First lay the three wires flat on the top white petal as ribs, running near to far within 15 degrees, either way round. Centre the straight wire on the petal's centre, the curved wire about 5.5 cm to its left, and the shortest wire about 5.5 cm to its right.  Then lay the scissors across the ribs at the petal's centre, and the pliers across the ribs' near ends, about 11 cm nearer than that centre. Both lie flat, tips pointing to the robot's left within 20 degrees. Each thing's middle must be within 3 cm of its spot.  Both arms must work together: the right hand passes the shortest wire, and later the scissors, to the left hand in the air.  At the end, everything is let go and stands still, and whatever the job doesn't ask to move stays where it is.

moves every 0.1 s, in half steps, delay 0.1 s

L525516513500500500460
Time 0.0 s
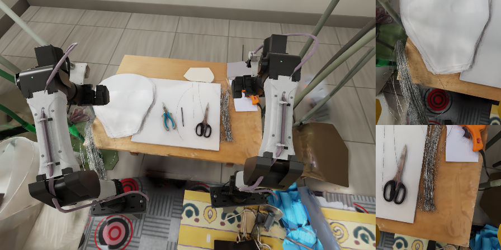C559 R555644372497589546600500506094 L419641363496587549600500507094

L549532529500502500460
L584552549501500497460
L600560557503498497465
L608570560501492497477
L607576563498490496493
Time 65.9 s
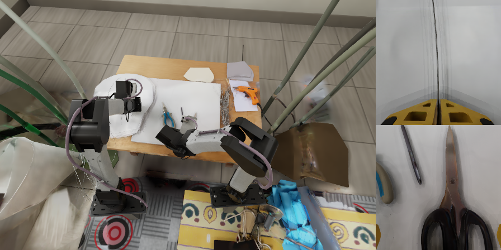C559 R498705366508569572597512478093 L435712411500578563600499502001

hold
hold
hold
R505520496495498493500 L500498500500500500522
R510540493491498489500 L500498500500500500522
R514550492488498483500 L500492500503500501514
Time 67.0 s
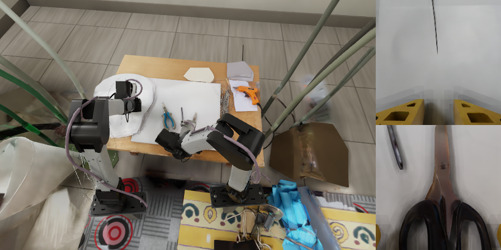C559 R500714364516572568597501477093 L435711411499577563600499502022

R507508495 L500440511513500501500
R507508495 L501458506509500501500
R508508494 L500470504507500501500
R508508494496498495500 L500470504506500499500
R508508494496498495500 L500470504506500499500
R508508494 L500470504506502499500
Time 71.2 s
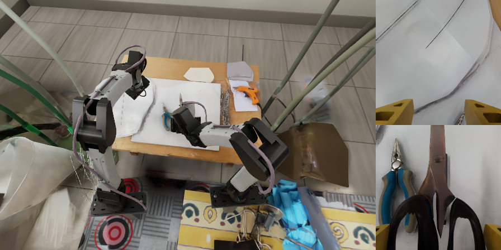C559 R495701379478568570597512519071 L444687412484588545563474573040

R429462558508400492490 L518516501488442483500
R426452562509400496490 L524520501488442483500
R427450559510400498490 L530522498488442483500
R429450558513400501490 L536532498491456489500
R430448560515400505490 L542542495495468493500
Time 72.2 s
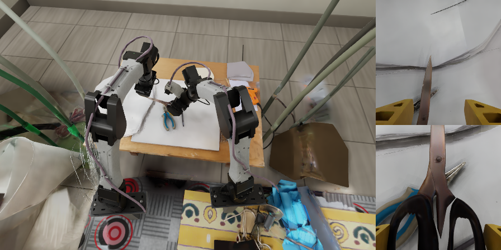C559 R483700400440578519536505593071 L454684411485593533525471592040

R475460517514478513490 L499542494492496506500
R481464510510488513490 L500542496490496507500
R481466512507492512490 L499544494490496507500
R483466512507494510490 L500538496492496508500
R484466513507494510490 L498524494496496506500
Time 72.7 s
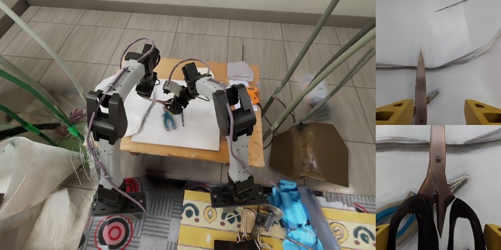C559 R481699401437576516526502596071 L454687411484594531524473593040

R487472510504496509490 L496512495
R492484506501498506490 L493510494
R496494500 L495506498
L497504499
hold
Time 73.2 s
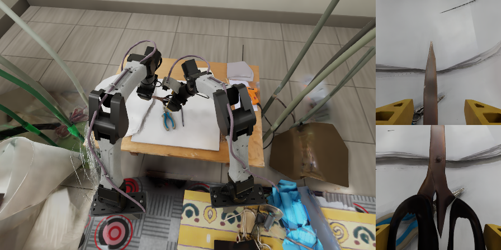C559 R479695403433573516524501597071 L454689411481594529523475594040

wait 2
L506514499496502500500
L512528497492504501500
L516536496490504502500
L517536495490504502500
L514524496494504501500
L507516497
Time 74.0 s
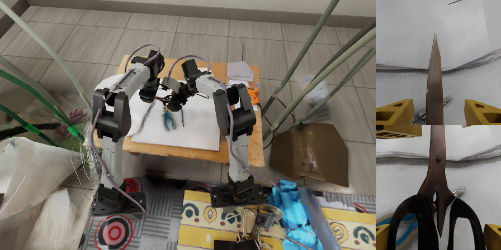C559 R479695402433573516524501597071 L455695410480595525525480595040

L504508498
L504504498
L504502500
L504500500
hold
L504502500
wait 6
L503498501500500500460
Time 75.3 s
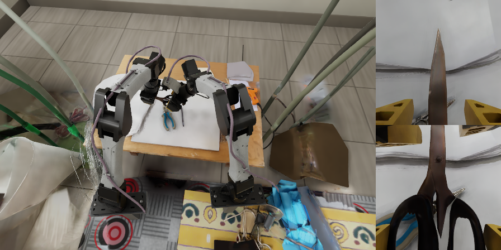C559 R479695402433573516524501597071 L456696410480595524525481595040

L503498501500500500460
L503498501500500500485
L501498502500500500487
L501496502500500500487
L501496502500500500487
L501496502
L501496502
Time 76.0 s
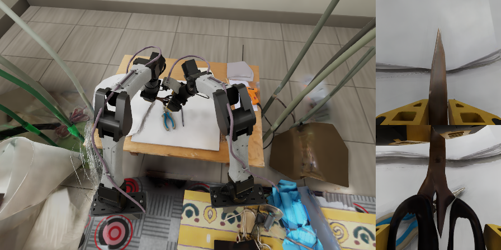C559 R479695402433573515524502597071 L456697410480595524525481595013

L501496502
L501496502
L499494503
L498496501
L498496501
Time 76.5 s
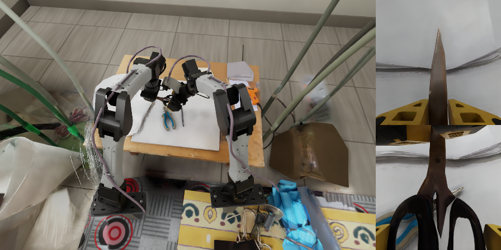C559 R480695403433573516525501597071 L456697410480595524526481595013

hold
L498496501
L500496500
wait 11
R502500499502500499523
R502500499502500499523
R502500499500500500519
hold
R514480496
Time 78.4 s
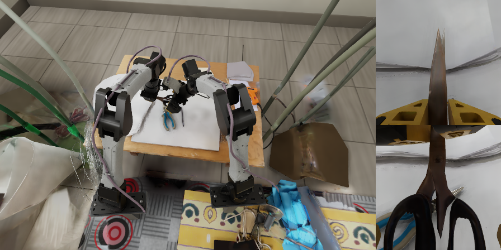C559 R480695403433573516525501597093 L456697410480595524525481595013

R527460493
R554428484500508500500 L473498507
R575392483507516501500 L447498514
R597376472508534499500 L404502524502492499490
R613394454499550494500 L364504534504484500490
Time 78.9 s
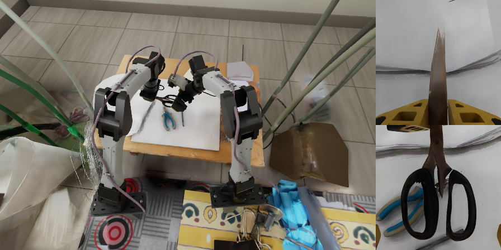C559 R489686400436574518531504595093 L454697411480595524525481595013

R625422442489564489500 L343510541508476499490
R630438443484572487500 L343516539508474499490
R635444445482576488500 L349524538506474498490
R636442446484578487500 L353532539506472498490
R636442446484578487500 L383554530499478498490
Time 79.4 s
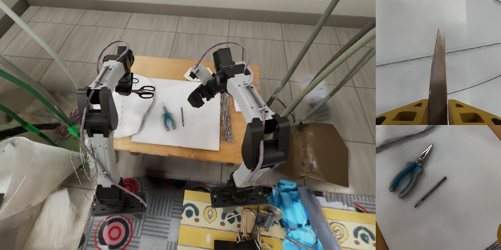C559 R513666389451579537565504576093 L422695419474593526505474596013

R637440448486578487500 L411570521492484497490
R637428455490578487500 L452576510490494496490
R636416457495578487500 L478576500487500495490
R626418459496570486500 L491562495488502497490
R614428462497564488500 L497554497490502496490
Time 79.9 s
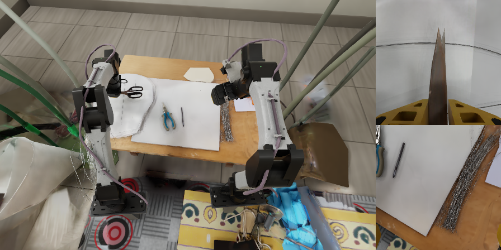C559 R540653377479587544594505535093 L409705421472594521494477597013

R588448471498550490500 L495546498492502497490
R567462478499538492500 L495542498494502496490
R538478488499522494500 L493536499494502496490
R522488495500514496500 L495536498494502496490
R512496497498508496500 L495534498494502496490
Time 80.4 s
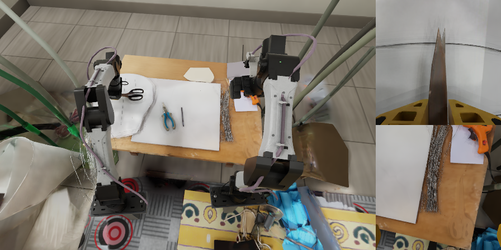C559 R554644372495589546600501509093 L409708421472594518494480598013

R510498498498506496500 L495530498494502496490
R508498499 L495528498
R508498499 L496526500
R506498499 L497524497
R504500500 L495514498
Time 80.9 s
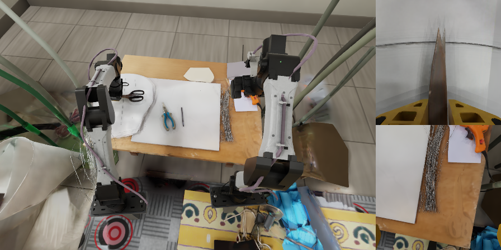C559 R554644372496589546600500507093 L409711421473595516495482598013

L493504499
L494500501
hold
hold
hold
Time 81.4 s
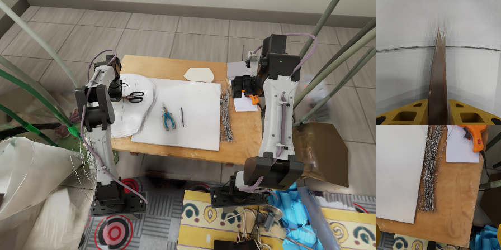C559 R555644372497589546600500507093 L408713421474595515495483598013

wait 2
L501498502503500501540
L500498500503500501540
L500482500504500500540
L501464497505500502519
L527434493512514503511
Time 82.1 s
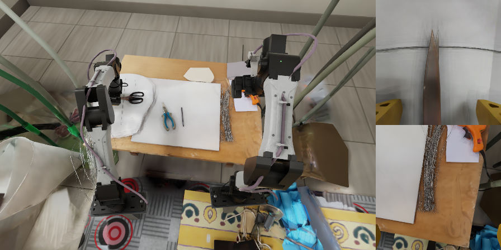C559 R555644372497589546600500506093 L408712422474595517495481598063

L553404486518530506500
L589408469513550510500
L628430459507568512500
L649468445497580512500
L646492435491582515500
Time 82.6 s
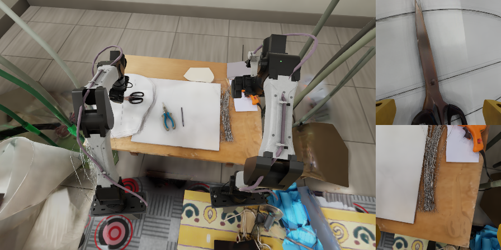C559 R555644372497589546600500506093 L421700419476592531519473594069

L639496434491582515500
L636488436493582514500
L636482438495584515500
L636482438495584515500
L636486436495584515500
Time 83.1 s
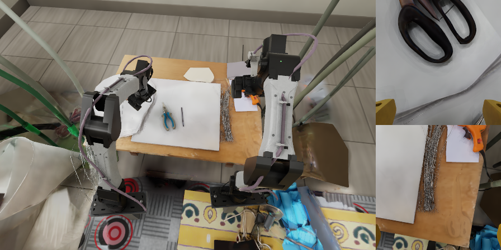C559 R555644372497589546600500506093 L450701408487593536567482572069

L636488436495582513500
L612502441492572512500
L589516445490560513500
L548526455489538511500
L520536465487522510500
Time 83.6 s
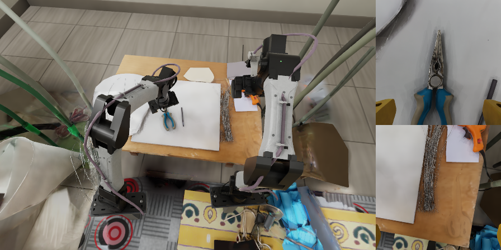C559 R555644372497589546600500506093 L475701400497593536593489534069

L502536473488510507500
L498534475490506507500
L498524475491504504500
L498522475491504504500
L499522477493504503500
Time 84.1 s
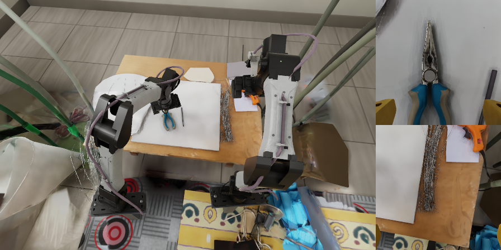C559 R555644372497589546600500506093 L476703399498594535595492529069

L499522477493502503500
L500516480494502502500
L503506488
L503502492
L503500497
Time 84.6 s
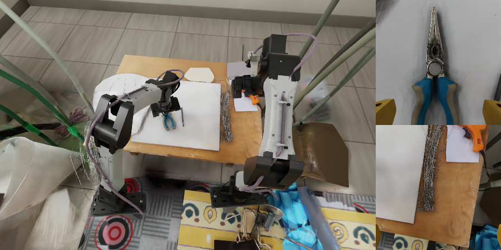C559 R555644372497589546600500506093 L476706396497595532596494529069

hold
hold
hold
L501496502
L501496502
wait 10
L501514497496500502500
L504532494492500506500
L503546492488500507500
L498560490484500509500
L494552496488498507500
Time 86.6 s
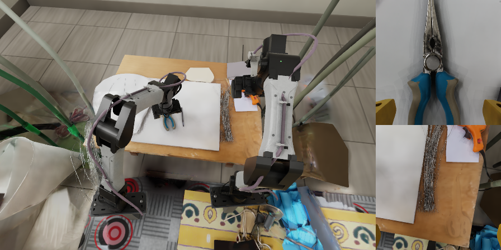C559 R555644372497589546600500506093 L477710394495596528596497527069

L496538500492498506500
L496524502495498504500
L497518503
L497514503
L498514505
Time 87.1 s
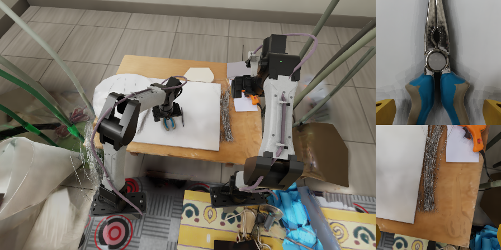C559 R555644372497589546600500506093 L476714393493597524596500527069

L497514503
L498510505
L499500507
L499494509
L499494507
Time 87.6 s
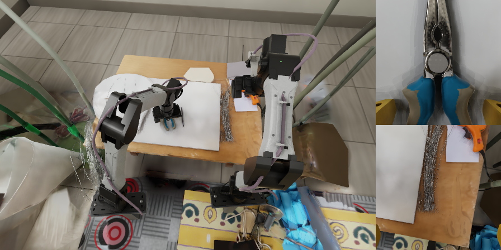C559 R555644372497589546600500506093 L476716393493597523596501528069

L497498503
hold
hold
L498500501500500500460
L498500501500500500460
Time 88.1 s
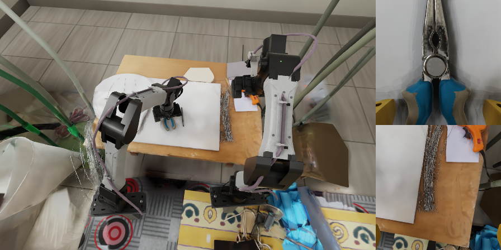C559 R555644372497589546600500506093 L476716394492597523596501528059

L500502500500500500460
L500502500499500498460
L500502500499500498460
L500502500499500498460
hold
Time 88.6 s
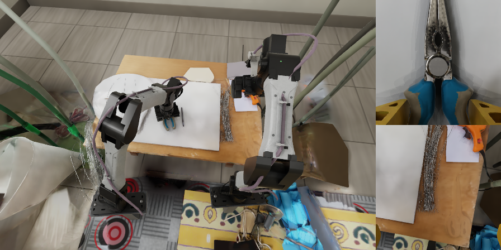C559 R555644372497589546600500506093 L476716394492597523596501528046

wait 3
L505486502503502497490
L508470503507500495490
L504430509516496491490
L498392516526490485490
L463388516526466485490
L428400509522444486490
L393440498511424491490
L377472492504416494490
L375480486502414495490
